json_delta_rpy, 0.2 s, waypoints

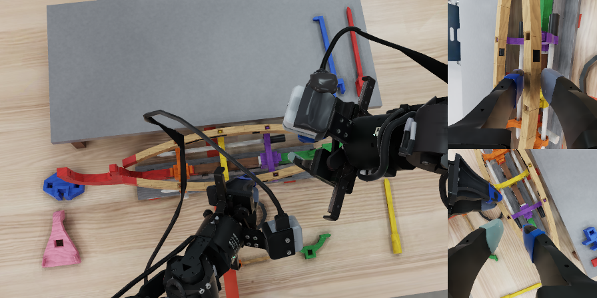R 284 -97 211, 24 51 -82, 90 -43 0, 22. L 270 -40 105, 68 -46 -57, -66 -5 -75, 16. Camera 130 14 824, 26 -3 -97, -12 -99 0

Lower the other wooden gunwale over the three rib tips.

{"right": {"position": {"x": 0.0, "y": 0.1, "z": 0.1}}, "left": {"position": {"x": 1.0, "y": -0.1, "z": -3.9}, "rotation": {"roll": 0.0, "pitch": -0.2, "yaw": -0.2}, "grip": 0.02}}
